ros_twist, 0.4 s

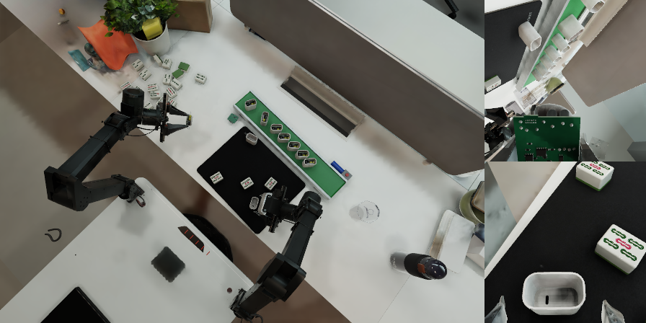R 316 -115 66, -32 75 -58, 91 41 2, 62. L 342 281 194, 67 -63 -40, 70 35 62, 38. Camera 208 -118 1071, 18 16 -97, 68 -74 0

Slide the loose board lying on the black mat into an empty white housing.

right_twist: {linear: {x: -0.012, y: 0.033, z: -0.071}, angular: {x: 0.00, y: 0.00, z: 0.00}}
right_gripper: {position: 0.060}
left_twist: {linear: {x: 0.000, y: 0.000, z: 0.000}, angular: {x: 0.00, y: 0.00, z: 0.00}}
left_gripper: {position: 0.026}
